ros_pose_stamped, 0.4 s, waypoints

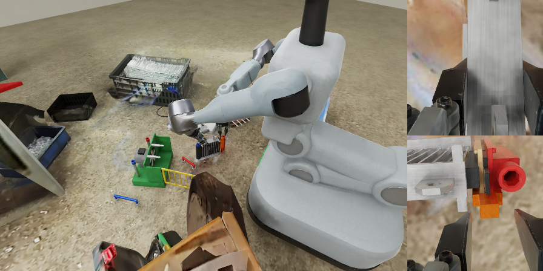R 304 -84 167, -1 0 -100, -63 -77 0, 30. L 373 -28 108, -36 -44 -82, -77 64 0, 29. Camera -36 773 1090, 34 -62 -71, -88 -48 0
right_pose: {position: {x: 0.3035, y: -0.0844, z: 0.1666}, orientation: {x: 0.942, y: -0.336, z: -0.005, w: 0.000}}
right_gripper: {position: 0.0300}
left_pose: {position: {x: 0.3732, y: -0.0281, z: 0.1084}, orientation: {x: 0.407, y: -0.863, z: 0.128, w: 0.272}}
left_gripper: {position: 0.0290}

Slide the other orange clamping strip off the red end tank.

right_pose: {position: {x: 0.3016, y: -0.0809, z: 0.1646}, orientation: {x: 0.942, y: -0.335, z: -0.004, w: 0.000}}
right_gripper: {position: 0.0296}
left_pose: {position: {x: 0.3725, y: -0.0275, z: 0.1085}, orientation: {x: 0.409, y: -0.862, z: 0.128, w: 0.272}}
left_gripper: {position: 0.0000}
